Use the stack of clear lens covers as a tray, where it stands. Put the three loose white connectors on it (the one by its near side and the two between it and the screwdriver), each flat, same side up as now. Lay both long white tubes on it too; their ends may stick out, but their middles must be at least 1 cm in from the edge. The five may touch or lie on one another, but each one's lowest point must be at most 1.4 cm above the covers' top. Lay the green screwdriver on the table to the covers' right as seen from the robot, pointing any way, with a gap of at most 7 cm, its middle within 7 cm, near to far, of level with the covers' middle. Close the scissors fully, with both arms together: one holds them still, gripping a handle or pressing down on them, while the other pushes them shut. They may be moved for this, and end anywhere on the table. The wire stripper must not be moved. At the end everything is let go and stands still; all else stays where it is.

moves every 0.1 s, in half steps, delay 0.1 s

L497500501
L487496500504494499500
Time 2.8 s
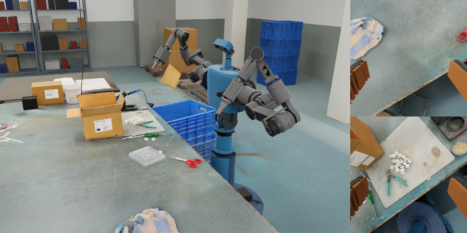C520 R466621819448583481527537589068 L548620586445581481519535592068

L475494499507486498500
L461494501508482496500
L447498504511478493500
L435502510513474492500
L422510516513472492500
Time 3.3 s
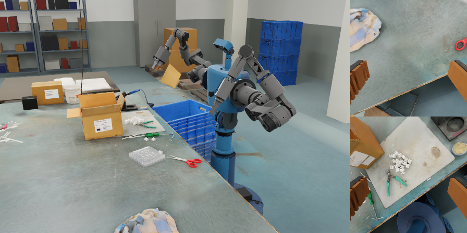C520 R466621819448583481527537589068 L539620587452585480506526596068

L410520525513470492500
L402534537513468492500
L393550549514466490500
L391566561514466490500
L393582574514466490500
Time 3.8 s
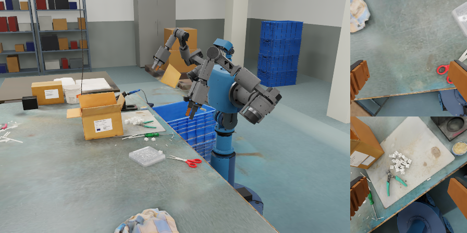C520 R466621819448583481527537589068 L511631598467592479474512596068

L399596587514466490500
L407610598513466492500
L420620609512468491500
L436626617512470490500
L452626621512472491500
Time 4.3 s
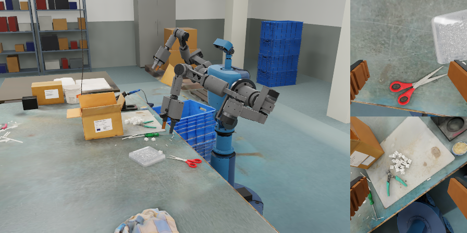C520 R466621819448583481527537589068 L491657621480596483448504585068

L469620621512474491500
L483612617510476491500
L492600610509478493500
L501584598508482495500
L508566579506486496500
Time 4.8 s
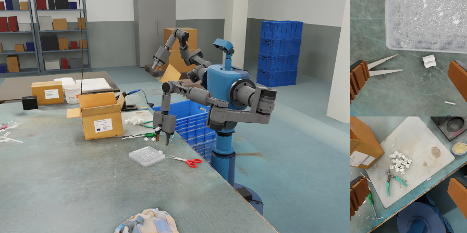C520 R466621819448583481527537589068 L485686651490599489429501571068

L507548558503488497500
L503526533503492499500
L500510513
hold
hold
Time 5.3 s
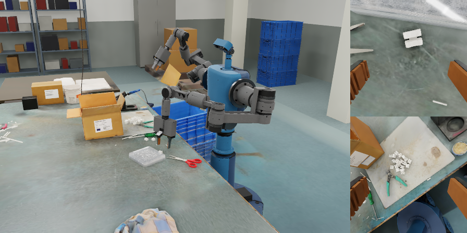C520 R466621819448583481527537589068 L486695662493599491425501566068

hold
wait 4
L495508496497512503476
L490516492494524504476
L490522492494526506484
L491522490494524506489
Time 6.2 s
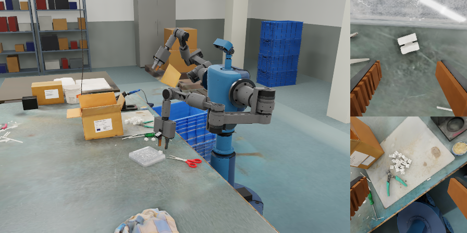C520 R466621819448583481527537589068 L485697661489599489432501574044

L492518493497514503500
L495514496
L497512497
L497510497
L497510497
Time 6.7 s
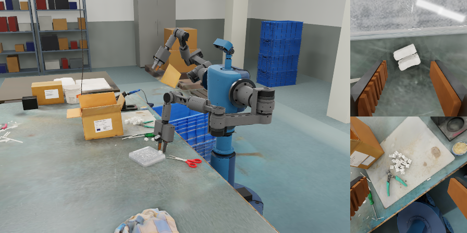C520 R466621819448583481527537589068 L483701660486598488439501579037

L497510497
L496508499
L498506499
L500502500500500500463
L500500500500500500463
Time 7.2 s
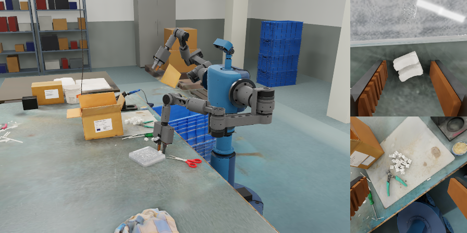C520 R466621819448583481527537589068 L482703659486598488439501579030

L500500500500500500478
L500500500500500500478
L500500500500500500478
L500454500
L500408500
L498438499
L498484499
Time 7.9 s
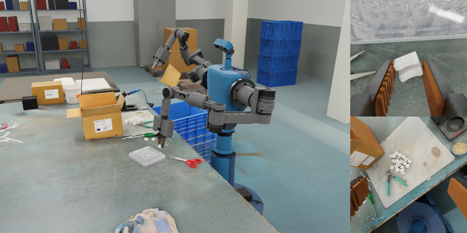C520 R466621819448583481527538589068 L482692659486598488439500579023

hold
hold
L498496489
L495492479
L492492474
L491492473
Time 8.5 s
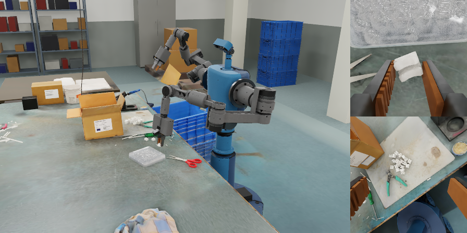C520 R466621819448583481527538589068 L481691657486598489439501579023

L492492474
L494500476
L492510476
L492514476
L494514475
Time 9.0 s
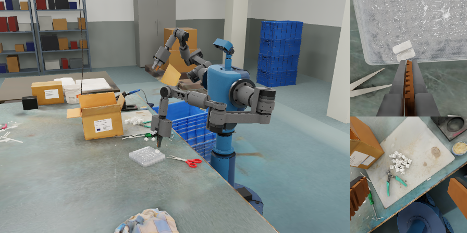C520 R466621819448583481527538589068 L480691650486598488439501579000

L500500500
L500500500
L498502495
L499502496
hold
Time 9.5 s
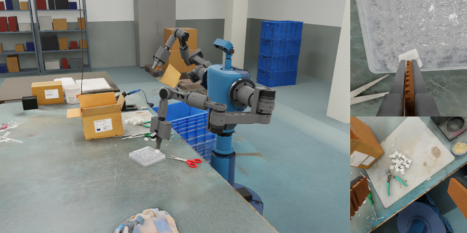C520 R466621819448583481527538589068 L479692648486598489439501579000

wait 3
L497500501497486503517
L497498501491470507517
L497496501490468509522
L497498501491468507516
L498498499491468507500
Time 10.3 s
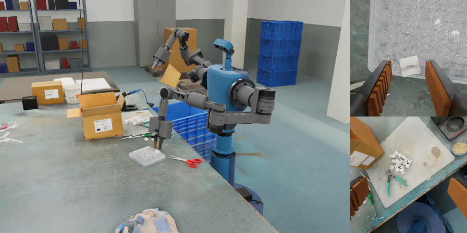C520 R466621819448583481527538589068 L478692647484597480423501564030

L497498501490468509500
L497498501494482504500
hold
hold
hold
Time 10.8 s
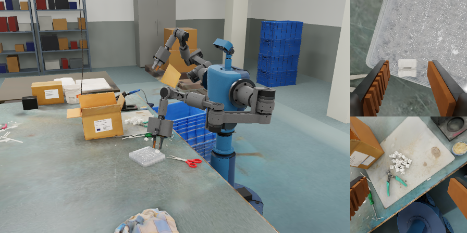C520 R466621819448583481527538589068 L478691647484595472413500550032

hold
L501506498492500504500
L501512496487500508500
L500510500492500505500
L500510500
L501510498
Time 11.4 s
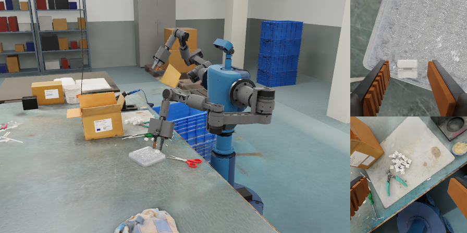C520 R466621819448583481527538589068 L478693648481592467413500550032

L501510498
L500510500
L500506500
L500504500
L500504500
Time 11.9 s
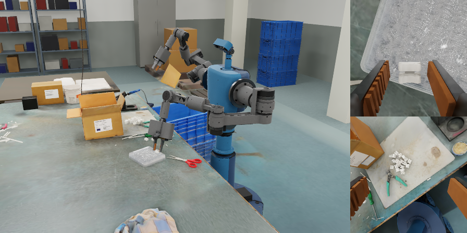C520 R466621819448583481527538589068 L478695647481592467413501550032

L500504500500500500467
L500502500500500500467
L500500500500500500483
L500500500500500500483
L500500500500500500483
L500492500
L500486500
